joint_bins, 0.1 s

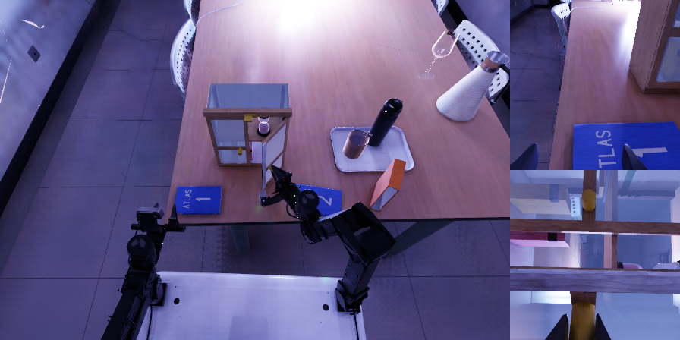R joints 30 102 29 75 -2 -91, 385 -73 140, 84 54 0, 0 0 100, 15. L joints -6 10 0 3 -4 -1, 248 282 121, 99 -5 -15, -4 -100 2, 53. Camera -100 -38 962, 51 3 -86, 3 -100 -2

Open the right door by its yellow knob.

118 124 123 128 111 128 28 114 151 128 152 115 117 128
